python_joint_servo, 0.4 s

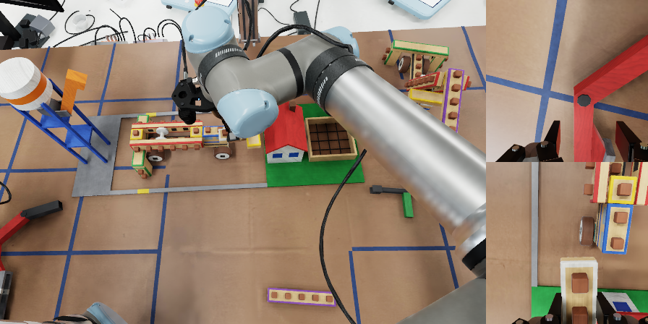R joints 116 -61 76 -104 -93 291, 561 30 179, 1 -7 -100, 100 9 0, 31. L joints -38 -99 -121 -57 102 38, 328 668 80, -23 3 -97, 21 -97 -8, 54. Camera 192 -19 828, 41 5 -91, 0 -100 -5
right.servo_j([2.029, -1.069, 1.334, -1.822, -1.618, 5.074])
right.gripper.move(0.031)
left.servo_j([-0.669, -1.724, -2.104, -0.997, 1.776, 0.661])
left.gripper.move(0.054)

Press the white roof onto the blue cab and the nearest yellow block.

right.servo_j([2.057, -0.986, 1.222, -1.790, -1.617, 5.124])
right.gripper.move(0.000)
